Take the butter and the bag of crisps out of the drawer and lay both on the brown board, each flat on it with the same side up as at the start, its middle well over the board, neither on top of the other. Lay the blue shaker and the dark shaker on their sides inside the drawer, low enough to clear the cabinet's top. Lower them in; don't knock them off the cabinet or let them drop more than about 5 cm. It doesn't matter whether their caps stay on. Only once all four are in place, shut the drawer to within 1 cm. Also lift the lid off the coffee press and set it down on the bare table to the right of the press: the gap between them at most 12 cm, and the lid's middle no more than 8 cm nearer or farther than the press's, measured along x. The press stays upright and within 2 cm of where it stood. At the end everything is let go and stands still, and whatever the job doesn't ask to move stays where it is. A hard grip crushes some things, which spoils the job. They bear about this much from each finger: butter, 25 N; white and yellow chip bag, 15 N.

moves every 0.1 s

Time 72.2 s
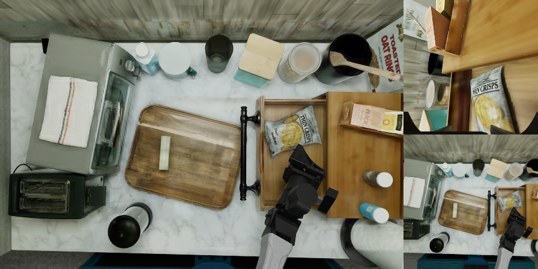C588 R574726245552550569505579439056

R511516498502507501500
R511516498502507501500
R510513498501506501500
R508510497501505501500
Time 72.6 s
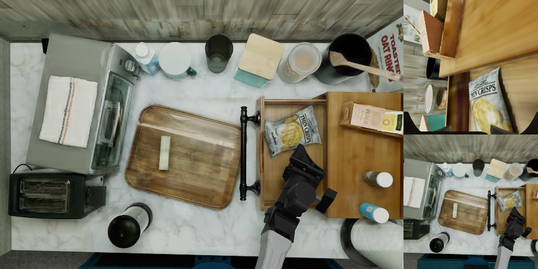C588 R575729245555549568501581441056

R507508497500504500500
R506508496
R506509496
R505509496
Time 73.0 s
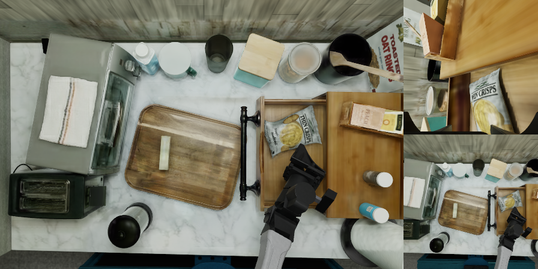C588 R575728245556548568501581442056

R504509496
R504506497
R503503498
R502500499
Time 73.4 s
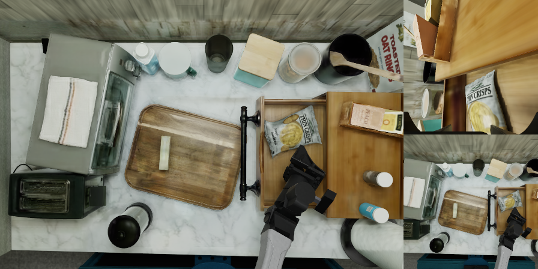C588 R576731244557549566499581441056

hold
hold
hold
R501514501
R502530501
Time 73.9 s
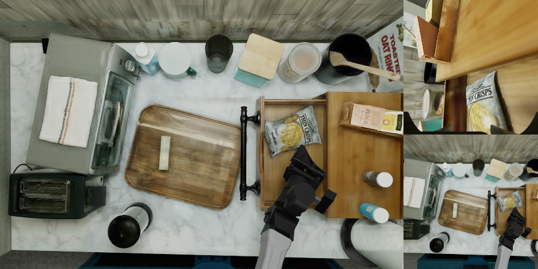C588 R577732245557548567500581442056

R502535501
R501539501
R501532503
R501515507503499499500
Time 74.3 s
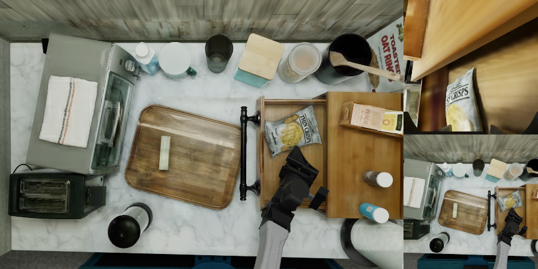C588 R577747244556552564498579438056

R501504508503499498500
R500495514503499498500
R499494519503499499500
R497495525
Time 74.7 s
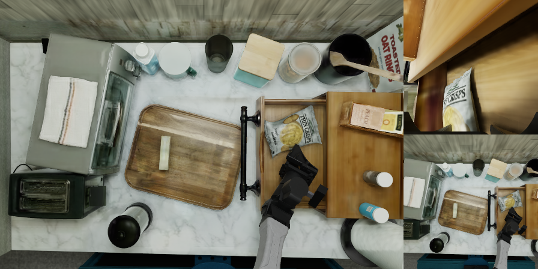C588 R578748246557550565498580440056

R497492528
R493494528
R491495527
R492496525
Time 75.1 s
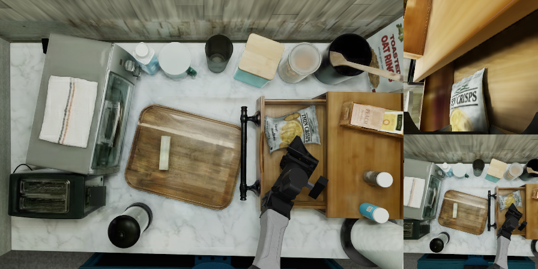C588 R578747253558548566499581442056

R493497525
R494497518
R493497511
R494496496
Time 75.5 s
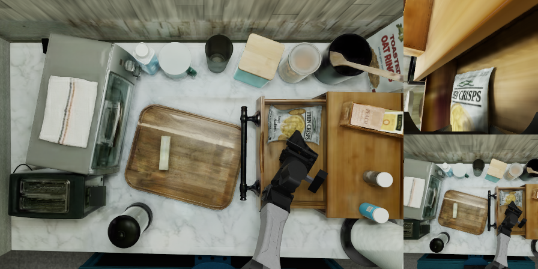C588 R578747257558548566499581441056

R495494487
R495495487
R494491485
R497491483499497500500
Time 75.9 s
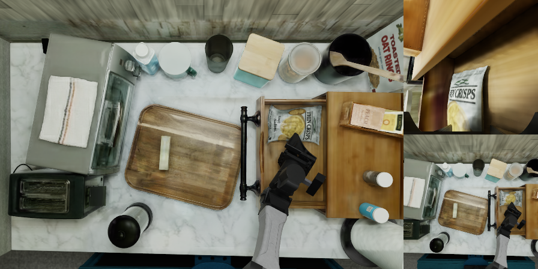C588 R577748254558548566498581442055

R497491485498497500500
R498492491498497500500
R497494498498497499500
R496497501498497499500
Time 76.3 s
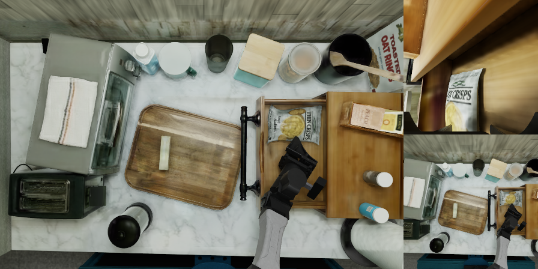C588 R578748252557549566498581442055

R496500502498497499500
R496502504498498499500
R496505505
R496507507
R496510508
R496510508498498500500
R496510506498498500500
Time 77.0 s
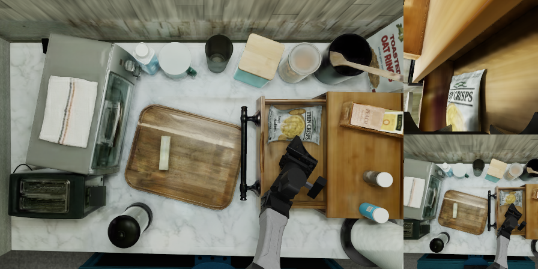C588 R578748253558547566498582443055

R496510504497498500500
R495510503497497501500
R494510503496497501500
R494510503496497501500
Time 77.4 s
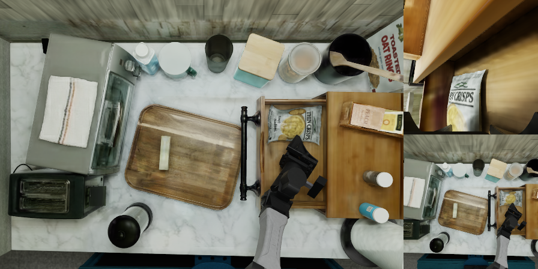C588 R579748253558546567499583444055

R494510503496497501500
R495510500496498501500
R495510499496498501500
R495510499496498501500
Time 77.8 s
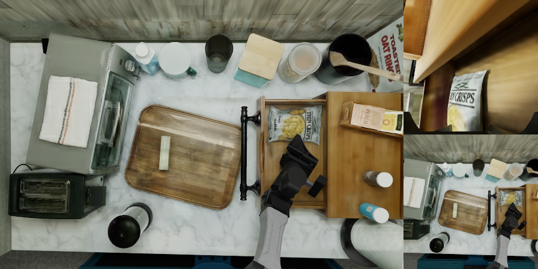C588 R579748254558546567499583444055

R495510499496498501500
R495510499496499502500
R495509499497499502500
R495509498497499502500
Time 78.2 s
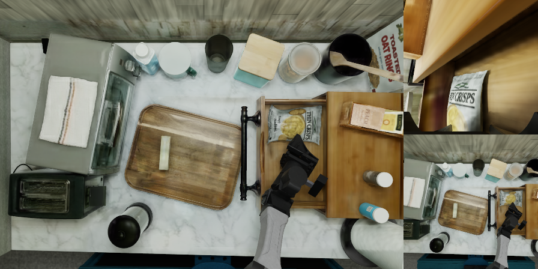C588 R579748254558547566500582443055

R495509498498499502500
R495509498
R495509498
R498501498
R500494497
R500492502
R500491506
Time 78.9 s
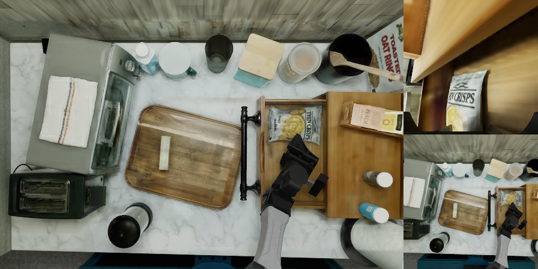C588 R579748254558549565499581441055

R500490510
R500488513
R500484515504500499500
R500479516507500499500
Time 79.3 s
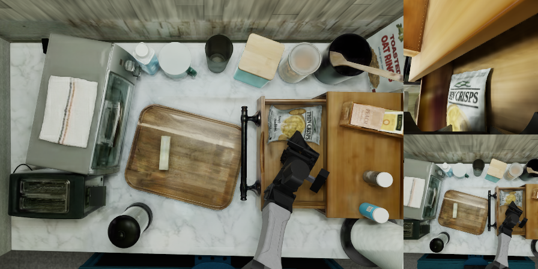C588 R579748257556551565498579439054

R501476516509500499500
R502473517511500499500
R503474517512501499500
R503476518512501498500
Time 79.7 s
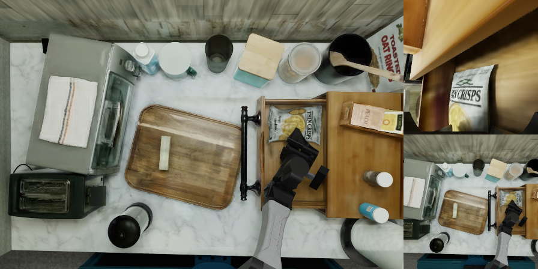C588 R578748259556551565498580440054

R503476518513501498500
R503476516512501498500
R502476514511500498500
R503476512511500498500
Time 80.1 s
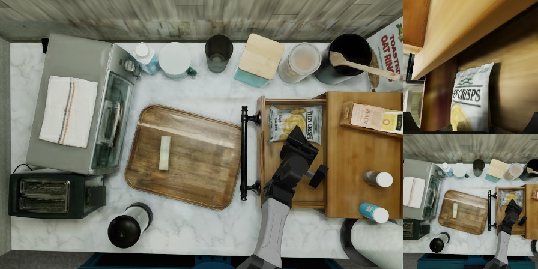C588 R578748260556549566498581441054

R503477511510500498500
R503477511510500498500
R502476510510501498500
R502477510509500498500
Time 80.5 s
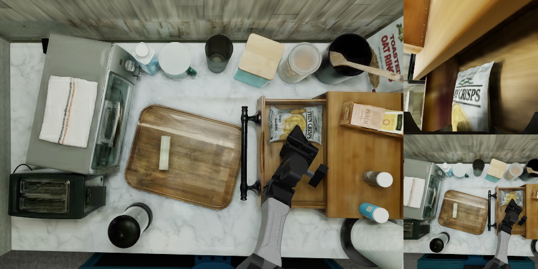C588 R578748261556548567498582443054

R503477508508500498500
R504478506507501498500
R505480505506501498500
R505483503505501498500
